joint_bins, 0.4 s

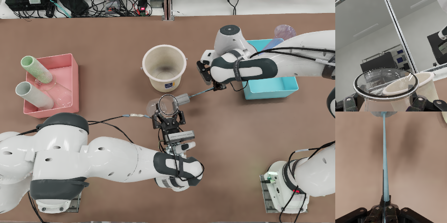R joints 20 14 14 -127 0 132 -75, 418 -232 113, -16 -3 -99, 93 33 -16, 1. L joints -85 42 -7 -110 89 70 -130, 287 13 225, 96 18 21, 24 -90 -35, 70. Camera -62 -14 1057, 35 2 -94, 0 -100 -2

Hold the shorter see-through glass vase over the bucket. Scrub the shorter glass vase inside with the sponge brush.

131 144 126 124 107 164 119 1 128 128 128 128 128 128 128 87
